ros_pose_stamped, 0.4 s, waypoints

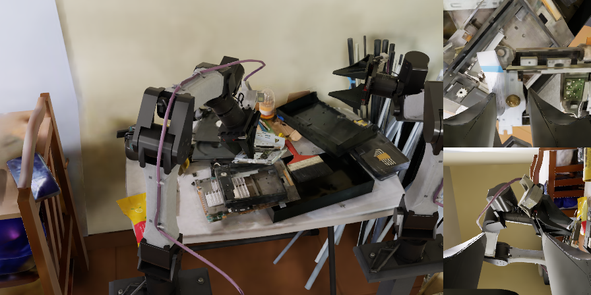R 346 -198 282, 51 86 3, -1 4 -100, 60. L 268 46 147, 3 -49 -87, -61 -70 37, 29. Camera -663 266 967, 76 -13 -64, -17 -99 0
right_pose: {position: {x: 0.3460, y: -0.1985, z: 0.2815}, orientation: {x: -0.670, y: 0.194, z: -0.180, w: 0.693}}
right_gripper: {position: 0.0597}
left_pose: {position: {x: 0.2683, y: 0.0460, z: 0.1466}, orientation: {x: 0.918, y: -0.308, z: 0.093, w: 0.233}}
left_gripper: {position: 0.0294}

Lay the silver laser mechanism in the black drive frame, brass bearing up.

right_pose: {position: {x: 0.3465, y: -0.1992, z: 0.2816}, orientation: {x: -0.672, y: 0.194, z: -0.184, w: 0.691}}
right_gripper: {position: 0.0598}
left_pose: {position: {x: 0.2600, y: 0.0544, z: 0.1322}, orientation: {x: 0.903, y: -0.397, z: 0.122, w: 0.108}}
left_gripper: {position: 0.0000}
